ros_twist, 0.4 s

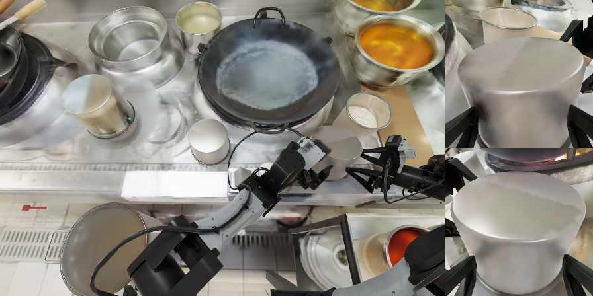R 374 -350 134, 52 75 -40, 74 -63 -22, 81. L 383 -238 141, 51 -80 -32, -81 -57 14, 81. Camera 152 -2 709, 42 5 -91, 2 -100 -5

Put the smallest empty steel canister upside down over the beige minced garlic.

right_twist: {linear: {x: -0.055, y: -0.011, z: 0.025}, angular: {x: -0.18, y: -0.11, z: -0.06}}
right_gripper: {position: 0.079}
left_twist: {linear: {x: -0.054, y: -0.015, z: 0.027}, angular: {x: 0.01, y: -0.18, z: -0.11}}
left_gripper: {position: 0.079}
